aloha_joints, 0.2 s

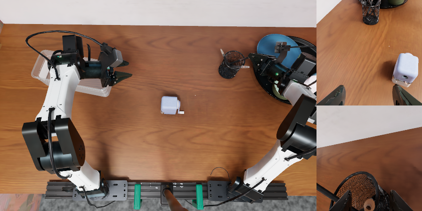R joints -25 121 74 11 -58 4, 513 -346 135, 77 56 -30, 35 -77 -54, 33. L joints 7 105 84 -53 64 69, 397 149 222, 25 -87 -43, -96 -28 2, 43. Camera 32 43 895, 33 0 -94, 1 -100 1
[0.120, 1.832, 1.465, -0.919, 1.117, 1.203, 0.46, -0.443, 2.107, 1.297, 0.199, -1.015, 0.070, 0.36]

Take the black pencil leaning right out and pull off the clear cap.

[0.125, 1.832, 1.466, -0.922, 1.116, 1.204, 0.47, -0.434, 2.111, 1.312, 0.216, -0.994, 0.093, 0.36]
